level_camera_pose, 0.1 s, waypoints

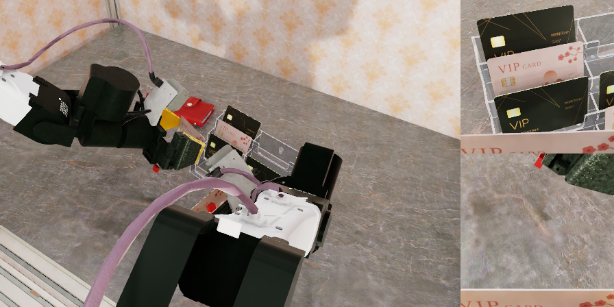R -26 523 449, -66 46 59, 66 -3 75, 85. L -77 523 619, 75 46 47, 55 -4 -84, 85. Camera 652, 0 68 74, 100 0 0
R494631362434546559566497575085 L481631405575546547555496416085

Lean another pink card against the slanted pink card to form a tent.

R474638380437545563569495572081 L457630400593537504502506400082
